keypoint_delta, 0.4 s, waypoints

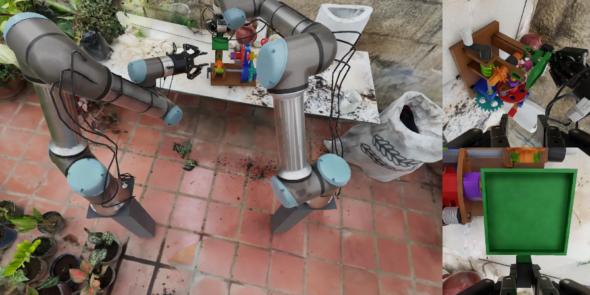R 10 774 1072, -3 95 32, -100 -3 -2, 20. L -55 726 842, 76 30 58, -9 -83 54, 40. Camera 944, 2 87 50, 100 -2 0

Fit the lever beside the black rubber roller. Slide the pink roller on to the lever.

R498501496480503493520504493 L500500500
